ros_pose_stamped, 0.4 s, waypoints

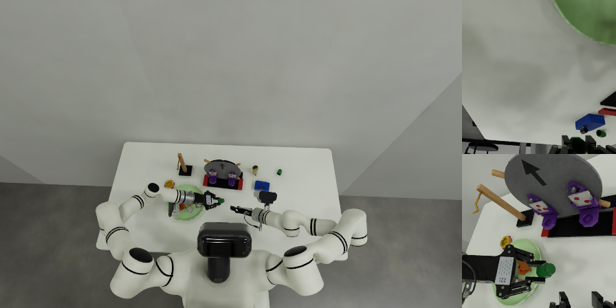R 291 -60 142, 42 61 -67, 14 -78 -61, 33. L 334 29 119, 7 -82 -57, 99 11 -3, 21. Camera -86 -41 1330, 49 0 -87, -2 -100 -1
right_pose: {position: {x: 0.2912, y: -0.0601, z: 0.1420}, orientation: {x: -0.915, y: 0.006, z: -0.227, w: 0.334}}
right_gripper: {position: 0.0325}
left_pose: {position: {x: 0.3335, y: 0.0286, z: 0.1187}, orientation: {x: 0.588, y: 0.664, z: -0.320, w: 0.335}}
left_gripper: {position: 0.0212}

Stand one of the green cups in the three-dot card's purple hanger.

right_pose: {position: {x: 0.3276, y: -0.1190, z: 0.1347}, orientation: {x: -0.928, y: -0.264, z: -0.216, w: 0.152}}
right_gripper: {position: 0.0335}
left_pose: {position: {x: 0.3665, y: 0.0378, z: 0.1257}, orientation: {x: 0.778, y: 0.544, z: -0.132, w: 0.286}}
left_gripper: {position: 0.0000}
